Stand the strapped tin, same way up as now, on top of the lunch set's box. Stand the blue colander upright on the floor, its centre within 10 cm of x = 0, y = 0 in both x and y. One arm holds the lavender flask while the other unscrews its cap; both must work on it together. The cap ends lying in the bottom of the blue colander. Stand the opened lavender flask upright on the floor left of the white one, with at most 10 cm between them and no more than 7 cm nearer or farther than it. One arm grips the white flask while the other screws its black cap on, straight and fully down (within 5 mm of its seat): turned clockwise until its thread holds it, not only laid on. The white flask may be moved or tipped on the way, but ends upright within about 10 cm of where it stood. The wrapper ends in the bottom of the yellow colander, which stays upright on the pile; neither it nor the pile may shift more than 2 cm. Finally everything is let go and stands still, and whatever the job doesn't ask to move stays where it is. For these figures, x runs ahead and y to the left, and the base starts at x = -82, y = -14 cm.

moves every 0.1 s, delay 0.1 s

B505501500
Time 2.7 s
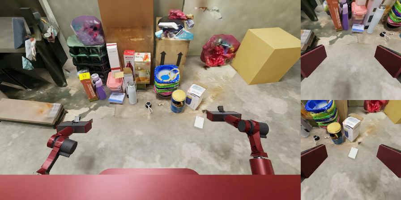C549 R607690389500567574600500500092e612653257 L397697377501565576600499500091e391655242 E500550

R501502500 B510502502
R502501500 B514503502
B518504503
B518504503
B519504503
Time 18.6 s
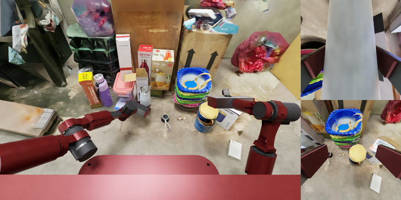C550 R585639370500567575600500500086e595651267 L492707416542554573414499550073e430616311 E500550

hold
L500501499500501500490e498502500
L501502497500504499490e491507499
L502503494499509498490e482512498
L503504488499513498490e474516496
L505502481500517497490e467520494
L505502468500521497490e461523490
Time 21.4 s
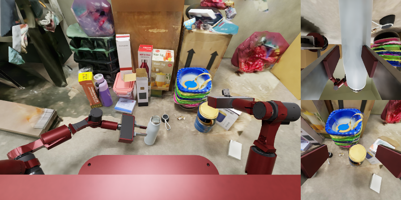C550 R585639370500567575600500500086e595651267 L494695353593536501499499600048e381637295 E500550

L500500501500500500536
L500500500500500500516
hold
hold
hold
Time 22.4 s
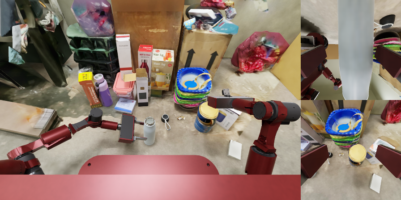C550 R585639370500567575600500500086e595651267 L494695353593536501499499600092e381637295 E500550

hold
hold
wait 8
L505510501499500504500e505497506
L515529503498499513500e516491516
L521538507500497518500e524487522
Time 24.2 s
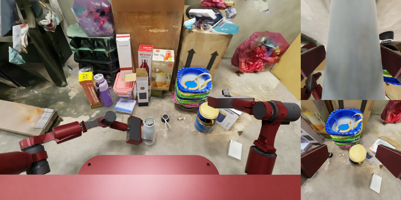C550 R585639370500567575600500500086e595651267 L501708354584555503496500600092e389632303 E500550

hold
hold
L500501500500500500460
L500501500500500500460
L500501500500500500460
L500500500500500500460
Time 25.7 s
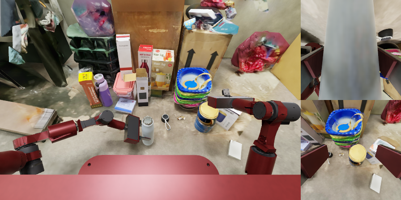C550 R585639370500567575600500500086e595651267 L498701353584555502498501600072e383631303 E500550

L489489498e485496500
L497500499
hold
hold
hold
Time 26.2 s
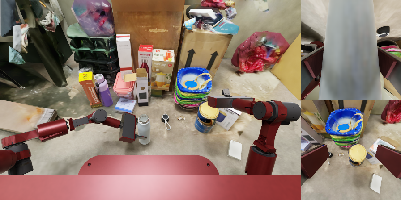C550 R585639370500567575600500500086e595651268 L494696352583555501499500600072e376629304 E500550

hold
B505501501
B510501501
B515501501
B518501501
B519500501
B519500500
B519500501
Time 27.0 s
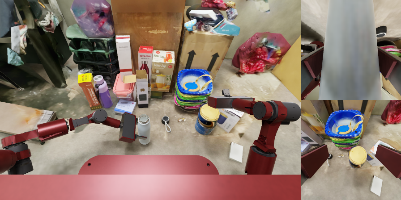C550 R586636371500567575600500500086e596648269 L494693353583555501499500600072e377625304 E500550

B519501501
B519501501
B519501501
B519501501
B519501501
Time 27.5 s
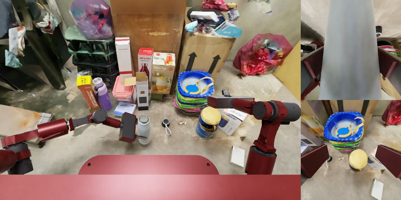C550 R587639373499567575600500501086e598652270 L496697353583555502498500600072e378629304 E500550

B519501501
B519501501
B519500501
B519500501
B519500501
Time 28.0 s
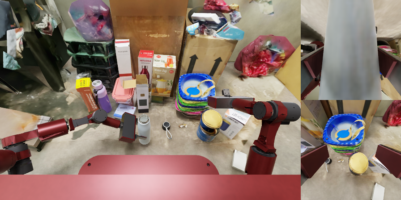C549 R587636374500567575600500501086e598648272 L496693355583555502498500600072e379625306 E500550

B519501501
B519501501
B519501501
B519501501
B519501501
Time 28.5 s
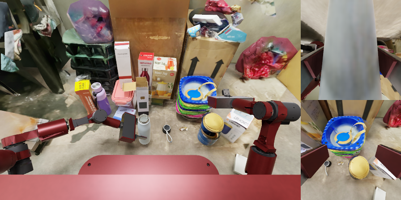C550 R582639370500567575600500501086e593651267 L490696351583555501498500600072e373629302 E500550

B519501501
B519501501
B520500501
B520500501
B520500502
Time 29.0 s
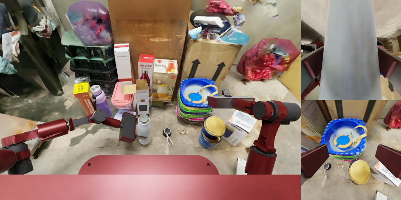C549 R585642371501567575600500499086e595654269 L493699354583555500500500600072e375632306 E500550

B519501501
B519501501
B519501501
B519501501
B519501501
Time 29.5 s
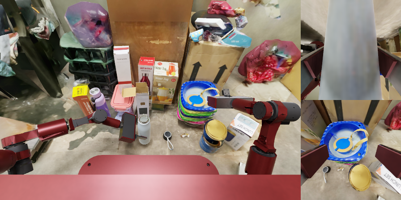C550 R587640373499567575600500501086e598652270 L496697354583555502498500600072e378629303 E500550

B519501501
B514501501
B509500501
hold
hold
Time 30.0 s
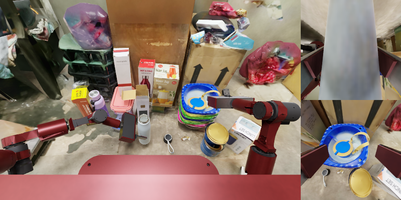C549 R588638371499567575600500501086e599650269 L496695352583555502498500600072e380628302 E500550

hold
hold
L500508502e506503499
L500526503e517511494
L500538500e524516489
L502531495e521514490
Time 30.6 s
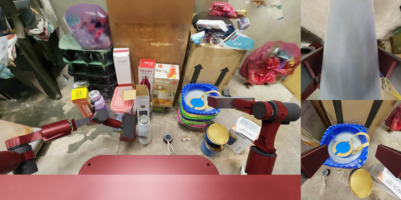C549 R588638371499567575600500501086e599650269 L496704354583555503498498600072e383630301 E500550

L501514496e509506496
L501503499
hold
hold
hold
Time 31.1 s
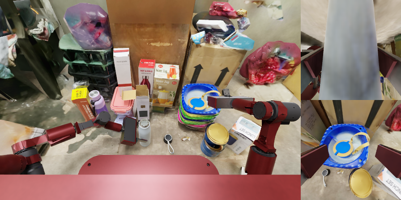C549 R588638371499567575600500501086e599650269 L497707353584555503497499600072e387633299 E500550

R495501501500498499500e500500501
R483501502499493498500e499498506
R467500503498486496500e498496513
R450499503497478493500e497493520
R438499501497472490500e496490525
R432500498497467488500e496488528
R429502491497463486500e497485531
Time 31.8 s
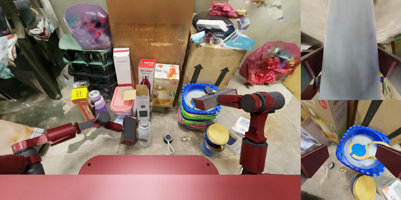C549 R560637371478572566588485545086e597645280 L497707353584555502498499600072e387633299 E500550

R429503484497460484500e496482534
R435505479498458481500e496480536
R445508475498458480500e497477535
R455510472498457480500e497475536
R467511472498458479500e498473534
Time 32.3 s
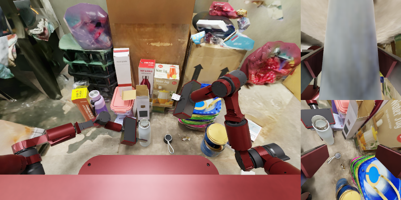C549 R529641361465584541528468591086e596636296 L497707353584555502498499600072e387633299 E500550

R479512472497460479500e497471534
R490511475496462480500e498470531
R500509480495465481500e499471528
R508507484495469482500e499472525
R512505488495474485500e500475521
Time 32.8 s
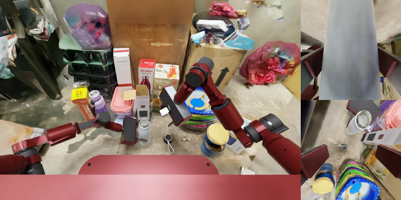C549 R522647346483598511444482581086e594620313 L497707353584555502498499600072e387633299 E500550

R513503492495479487500e500478517
R512501495496484490500e499481514
R510499497496488493500e500486510
R506499499498494496500e500492505
R503500500e500497502
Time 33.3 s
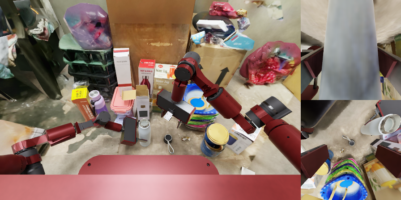C549 R528648343499600501422498562086e594611320 L497707353584555502498499600072e387633299 E500550

hold
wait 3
R498507501e500502499
R494525506498500501500e500507496
R492548512496500502500e501514491
R494568517497501502500e502520488
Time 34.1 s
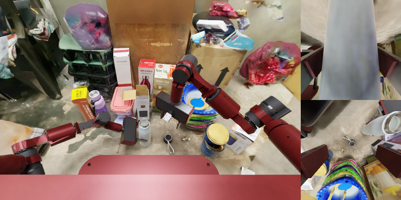C549 R526658346498600498421499562086e595613318 L497707353584555502498499600072e387633299 E500550

R500582518e503522485
R509590518e503523483
R518589517501501499500e503522483
R523580514502500498500e503519484
R524560509502500498500e502515488
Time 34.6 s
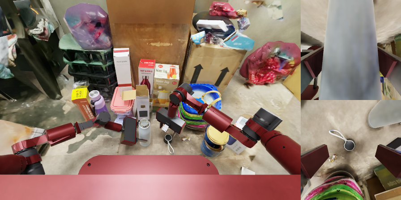C549 R531703355498600499422499562086e596623311 L497707353584555502498499600072e387633299 E500550

R516536504502500498500e502509492
R506514502e500504497
R501503501
hold
hold
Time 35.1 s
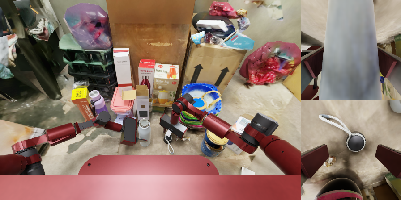C549 R536713356501600500421500562086e595626308 L497707353584555502498499600072e387633299 E500550

hold
R498505500e497501499
R495518502499498501500e488503497
R493531503499496501500e478505494
R494536502500496500500e475505492
R495533500501497500500e476504493
R499522500500498499500e484503495
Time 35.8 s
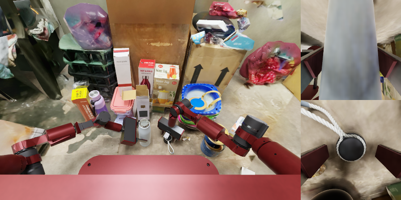C549 R533725358499600500418499558086e588627306 L497707353584555502498499600072e387633299 E500550

R499509500e491501498
R499502499
hold
hold
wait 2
R500500500500501500460
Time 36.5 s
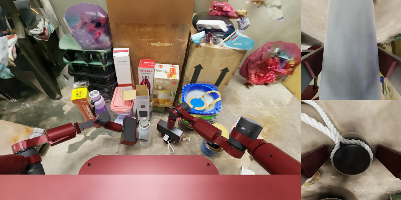C549 R533730357500600500417500556086e583628305 L497707353584555502498499600072e387633299 E500550

R500500500500501500460
R500500500500500500460
R500500500500500500460
R500501500500500500460
R500501500500500500460
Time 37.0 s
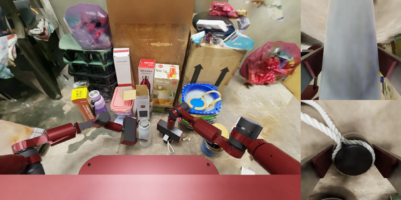C549 R533729357500600500418500557061e584628305 L497707353584555502498499600072e387633299 E500550

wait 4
R500478500
R500456500
R502449502
R502451501e516500502
R501451501e509501499
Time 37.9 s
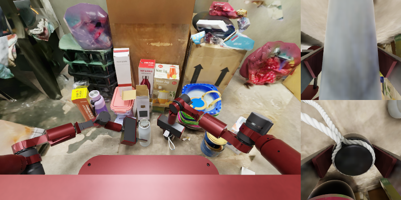C549 R532712358500600500417500556061e592625309 L497707353584555502498499600072e387633299 E500550

R499450500
R499450501
R501449502
R501450501e498495504
R500449501e494495503
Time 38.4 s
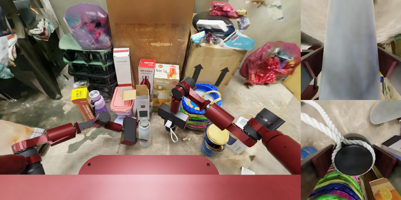C549 R533685358500600500418500557061e596621313 L497707353584555502498499600072e387633299 E500550

R500451500
R499449500
R484457499501494501490
R469464497501489501490e468486506
R462468495500487500490e458485503
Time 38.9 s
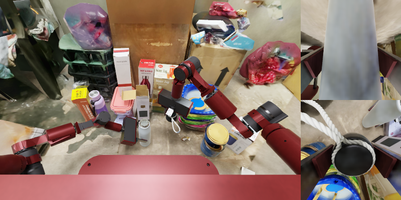C549 R529659357500600501415499552061e590613318 L497707353584555502498499600072e387633299 E500550

R458471494500487500490
R457472495500486500490
R458472495500486500490
R458472494500486500490e444488485
R457473493500486500490
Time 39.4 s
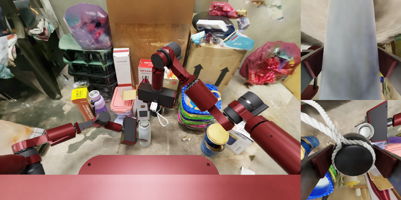C549 R507643355500600501404499528061e569603318 L497707353584555502498499600072e387633299 E500550

R475485495500469500490
R492496497500452500490
R500501500500473500490
R500501500500496500490
hold
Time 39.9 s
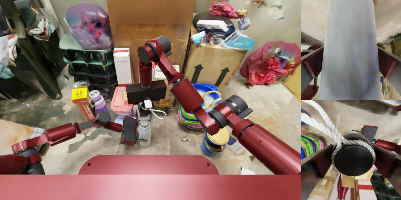C549 R498638353499600501403500478061e555601313 L497707353584554502498499600072e387633299 E500550

hold
R497517501e499507496
R490555501e498522486
R488583498e497532479
R492570495e498526481
R497530496e499511492
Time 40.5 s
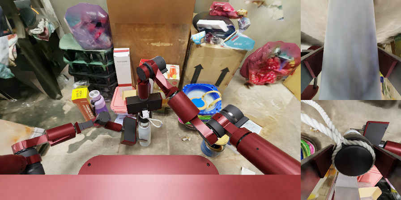C549 R495661353500600501402500479061e555608308 L497707353584554502498499600072e387633299 E500550

R498505499
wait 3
R500502500
R500504500
R500505500500512500490
R500505500500524500490
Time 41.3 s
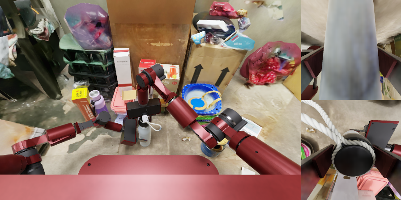C549 R494666353500600501402500482061e554611306 L497707353584554503497500600072e387633299 E500550

R500504500500526500490
R500504500500526500490
R500504500500527500490e491504490
R500504499500526500490e490504489
R499505499500526500490
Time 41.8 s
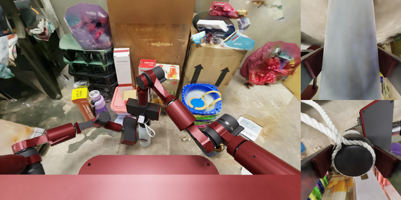C549 R494668353500600501407500537061e551613302 L497707353584554503497499600072e387633299 E500550

R499505500500527500490
R500504500500526500490
R500504500500526500490
R500503500500527500490
R500501500500527500490
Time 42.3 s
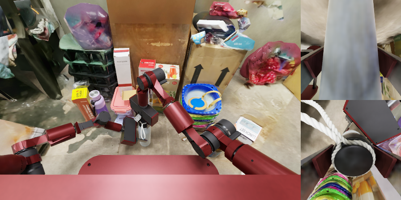C549 R494669353500600501435499576061e549614299 L497707353584554503497500600072e387633299 E500550

R500503500500526500490
R501509499499539500490e490503489
R500503500500530500490e490501490
R499503499500527500490
R499501499500527500490
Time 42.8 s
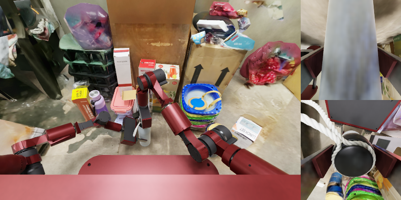C549 R494669353499600501481499598061e545614296 L496707353584554503497500600072e387632299 E500550

R500504498499530500490
R501501500500527500490
R503513498498549500490e494502492
R501508499499534500490
R500505500500527500490
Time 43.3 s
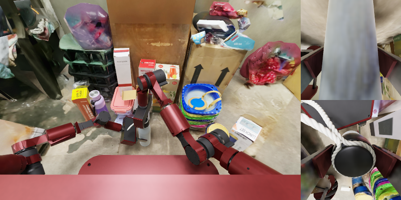C549 R494669353499600501537500593061e543613293 L496707353584554503497500600072e387632299 E500550

R500503499500527500490
R503515498499544499490e495502492
R498504499500532500490
R500500500500500500490
R500500500500500500490
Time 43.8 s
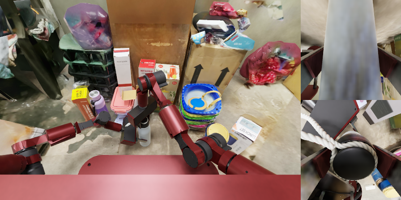C549 R494670353499600501567500574060e541613291 L496707353584555503497499600073e387632299 E500550

R502500500500505500490
hold
hold
hold
hold
L500500500500500500520
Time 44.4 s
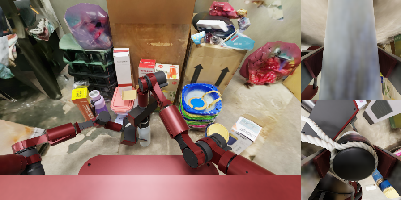C549 R494670353499600501569500573060e541613291 L497707353584555503497499600073e387632299 E500550

L500500500500500500520
L500500500500500500511
hold
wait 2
R500488500 L482489500
R500477500 L465477499
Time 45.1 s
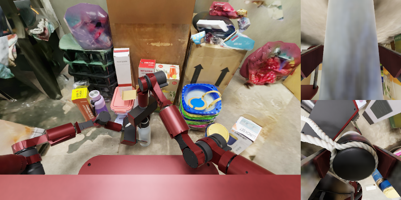C549 R495670353500600500569500572060e540613292 L495705352584554502498500600093e383632298 E500550

R500473501 L456475500
R500473501 L457474501e462498485
R499484500499522500490 L475486500e483507484
R499496500500544500490 L492499501
R499499500500548500490
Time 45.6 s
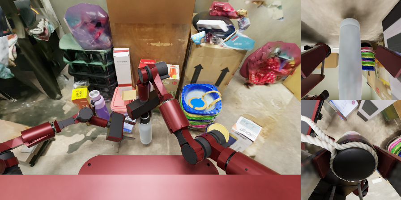C549 R495660353500600500585500552060e539610293 L479695353584554503497499600093e369630294 E500550

R499500499500548501490
R499500500500548501490 Le506508494
R499501500499547500490 Le507509492
R499500500500548500490
R499500499500548500490
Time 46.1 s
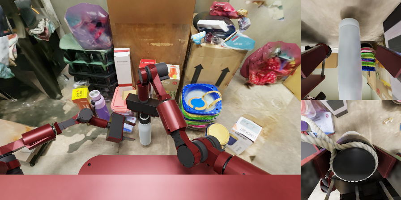C549 R495660353500600500588500452060e534607289 L479695352584555502498499600093e370632292 E500550

R499500499500547500490
R499500500500548500490
R499500499500548501490
R500500500500548501490 Le505506496
R499500500500526500490 Le505505496
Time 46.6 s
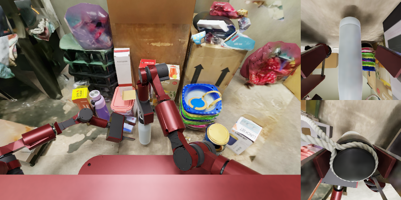C549 R495660353500600500521500402060e531606286 L479695352584555502498499600093e370632292 E500550

R499500500500504500490
hold
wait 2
R519513515e512506510
R559536542e535516527
R570539545e541517530
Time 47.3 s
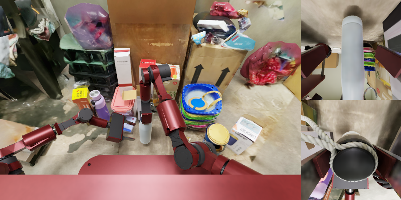C549 R501664358499600500509500400060e533606288 L479695352584555503497499600093e371633291 E500550

R538520522e522509516
R508503506
hold
hold
hold
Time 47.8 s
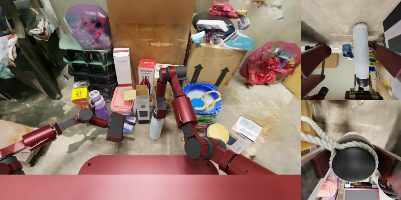C549 R514670367499600501507501400060e542610294 L479695352584555502497499600093e371633291 E500550

R500501500500500499521
R500501500500500499521
R500501500500500500512
hold
hold
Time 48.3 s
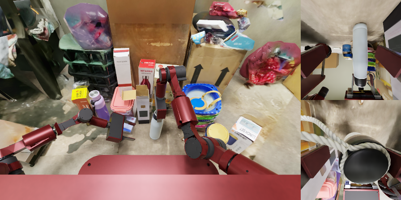C549 R514671367499600500507501400081e542610295 L479695352584555502498499600093e370633291 E500550

hold
R500487500 L490480500499500508500
R500475500 L479460499499500516500
R501471501 L474453501502501518500
R499470500 L472454502501501518500e487478515
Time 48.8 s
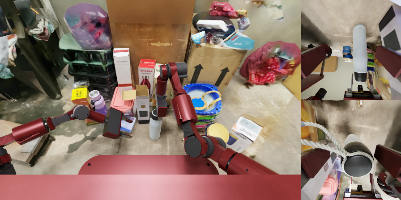C549 R515665367500600500507500400081e541608295 L474684352575566502496502600093e363625297 E500550

R499470500 L476452501501501517500e499485513
R500470500 L476454501501500518500
R500483501 L486472502501501510500
R499496501 L496493502e503500502
R500500500 Le503507497
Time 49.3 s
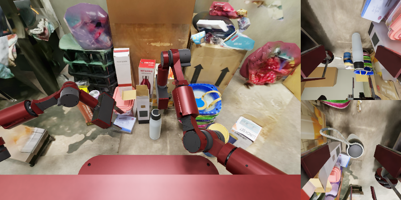C549 R515652368500600501507501400081e540604297 L463664352555583501498500600093e360614305 E500550

hold
hold
hold
R515490504500494500460
R531479508500488500460
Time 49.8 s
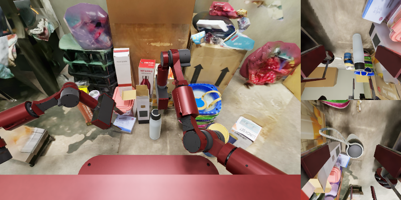C549 R517651367500600500512500401057e541604299 L463664351555583501498500600093e360615305 E500550

R536476509500487500464
R537476510500487500475
R536476510500487500492
R536476510500488500500
R536476510500488500500
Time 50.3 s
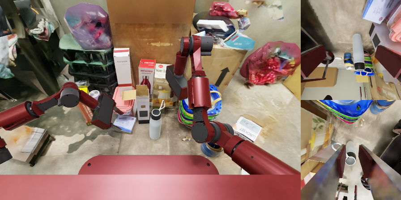C549 R534639372499600500535500406022e549603305 L464664351555583501498500600093e360615305 E500550

R536476510500487500500
R521486506500471500500
R505497502500455500500
R501501500500452500500
R500500500500451500500
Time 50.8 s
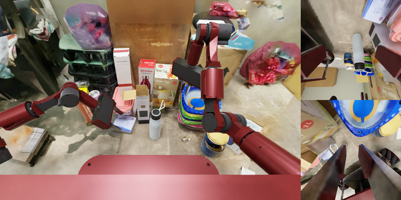C549 R545630376499600501580501440022e559602313 L464664351555583501498500600093e360615305 E500550

R501500500500451500500
R501500500500451500500
R501501500500452500500
R501501500500452500500
R501500501500474500500
